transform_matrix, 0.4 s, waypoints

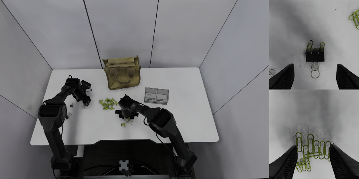R 287 0 31, -2 -1 -100, -15 -99 1, 45. L 397 295 62, -1 0 -100, -50 -87 0, 57. Camera -92 -46 1030, 51 0 -86, -1 -100 0
right matrix: 0.989 -0.145 -0.017 0.287 -0.145 -0.989 -0.009 0.000 -0.015 0.011 -1.000 0.031; gripper: 0.045
left matrix: 0.866 -0.499 -0.008 0.397 -0.499 -0.866 0.002 0.295 -0.008 0.002 -1.000 0.062; gripper: 0.057

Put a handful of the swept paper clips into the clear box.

right matrix: 0.990 -0.143 0.000 0.290 -0.143 -0.990 -0.001 0.003 0.000 0.001 -1.000 0.042; gripper: 0.044
left matrix: 0.865 -0.501 -0.010 0.397 -0.501 -0.865 0.007 0.295 -0.012 -0.001 -1.000 0.062
